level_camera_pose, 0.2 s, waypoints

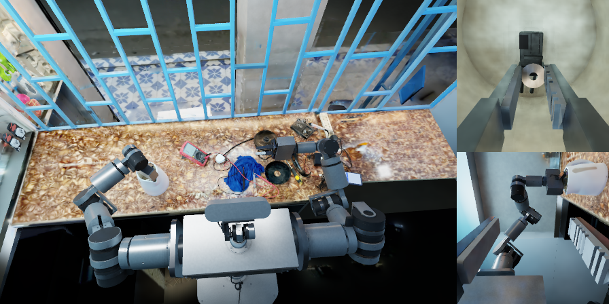R 114 995 534, -100 3 -6, 3 100 0, 49. L -448 1223 502, 0 100 -2, 85 -1 -53, 16. Camera 1332, -2 88 47, 100 2 0
R529749384400503494503600500049 L388806376500600498585499447016

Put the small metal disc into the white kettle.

R528749383400503494503600500048 L388807376499600499585500447012
